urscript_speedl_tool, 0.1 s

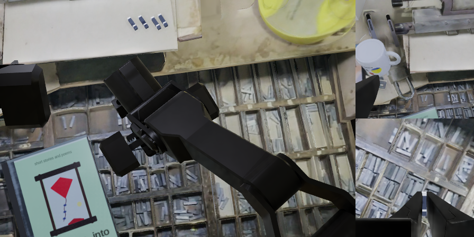R -34 819 269, -13 95 30, 84 -6 53, 3. L -225 521 240, -2 65 76, 100 -2 4, 86. Camera 797, 0 94 33, 100 0 0

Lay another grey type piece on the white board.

speedl(in_tool([0.097, 0.076, -0.277, 0.05, 0.60, 0.07]), a=5) # right
rq_move(255) # right
speedl(in_tool([0.000, 0.000, 0.000, 0.00, 0.00, 0.00]), a=5) # left
rq_move(0) # left
